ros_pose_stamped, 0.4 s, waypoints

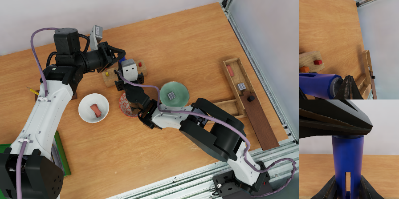R 513 -11 123, 100 5 -4, 5 -100 -2, 24. L 515 -17 190, 26 -87 -42, -22 -48 85, 0. Camera 153 -3 759, 29 -9 -95, -29 -96 0
right_pose: {position: {x: 0.5131, y: -0.0115, z: 0.1226}, orientation: {x: -0.719, y: -0.011, z: -0.694, w: 0.023}}
right_gripper: {position: 0.0239}
left_pose: {position: {x: 0.5150, y: -0.0170, z: 0.1898}, orientation: {x: 0.843, y: -0.026, z: 0.169, w: 0.510}}
left_gripper: {position: 0.0000}

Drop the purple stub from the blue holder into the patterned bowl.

right_pose: {position: {x: 0.5164, y: -0.0092, z: 0.1177}, orientation: {x: -0.716, y: -0.010, z: -0.697, w: 0.020}}
right_gripper: {position: 0.0128}
left_pose: {position: {x: 0.5200, y: -0.0115, z: 0.1781}, orientation: {x: 0.849, y: -0.014, z: 0.172, w: 0.500}}
